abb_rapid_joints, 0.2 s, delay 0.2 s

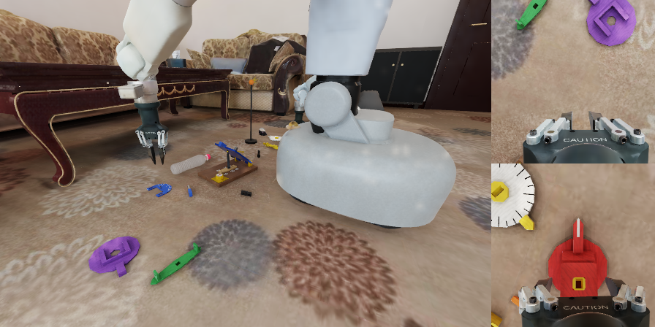R joints -61 37 9 66 127 -31 50, 287 -541 58, 0 0 -100, -88 -48 0, 77. L joints 3 -25 53 -75 166 -36 -57, 436 464 211, 0 0 -100, 86 51 0, 24. Camera -126 840 474, 47 -78 -41, -86 -52 0
T_ROB_R: MoveAbsJ [-61.3,36.9,8.7,66.1,127.4,-31.2,50.5], vmax, fine, tool0;
T_ROB_R: g_MoveTo 77.0;
T_ROB_L: MoveAbsJ [2.5,-24.6,52.7,-75.1,166.5,-36.3,-56.7], vmax, fine, tool0;
T_ROB_L: g_MoveTo 24.4;

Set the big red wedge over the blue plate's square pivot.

T_ROB_R: MoveAbsJ [-58.6,36.9,3.5,63.2,127.8,-30.1,47.5], vmax, fine, tool0;
T_ROB_R: g_MoveTo 77.6;
T_ROB_L: g_MoveTo 24.9;
